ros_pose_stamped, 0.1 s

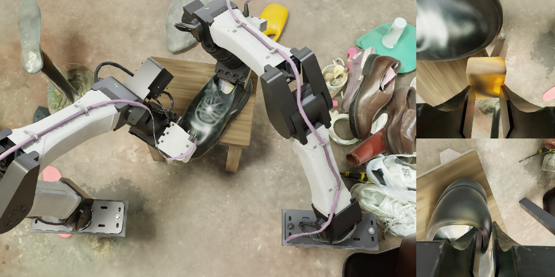R 330 -77 331, 10 -45 -89, -42 -83 37, 13. L 200 110 345, -1 -39 -92, -84 50 -20, 30. Camera -115 -15 1292, 30 2 -95, 5 -100 0
right_pose: {position: {x: 0.3295, y: -0.0768, z: 0.3306}, orientation: {x: 0.951, y: -0.197, z: 0.095, w: 0.217}}
right_gripper: {position: 0.0129}
left_pose: {position: {x: 0.2000, y: 0.1098, z: 0.3454}, orientation: {x: 0.470, y: -0.860, z: 0.170, w: 0.099}}
left_gripper: {position: 0.0297}

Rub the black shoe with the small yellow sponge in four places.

right_pose: {position: {x: 0.3286, y: -0.0780, z: 0.3286}, orientation: {x: 0.951, y: -0.196, z: 0.094, w: 0.220}}
right_gripper: {position: 0.0000}
left_pose: {position: {x: 0.2113, y: 0.0864, z: 0.3608}, orientation: {x: 0.450, y: -0.863, z: 0.210, w: 0.093}}
left_gripper: {position: 0.0179}
